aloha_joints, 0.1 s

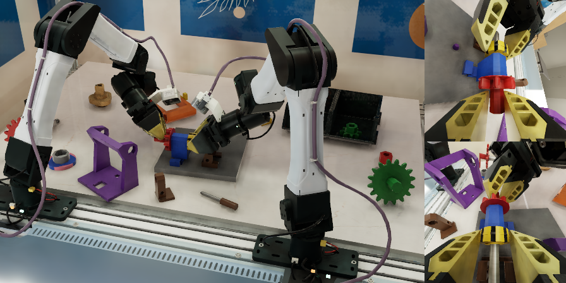R joints 30 104 51 -1 -51 -42, 259 3 69, -9 86 -51, 99 6 -8, 43. L joints -16 122 79 -72 56 65, 257 85 70, -46 -73 -51, -71 -5 70, 20. Camera -816 -344 756, 82 23 -52, 27 -96 0
[-0.286, 2.135, 1.383, -1.251, 0.974, 1.134, 0.21, 0.527, 1.815, 0.888, -0.025, -0.898, -0.739, 0.47]

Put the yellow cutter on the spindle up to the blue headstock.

[-0.286, 2.135, 1.383, -1.251, 0.974, 1.134, 0.00, 0.533, 1.809, 0.889, -0.017, -0.881, -0.732, 0.00]
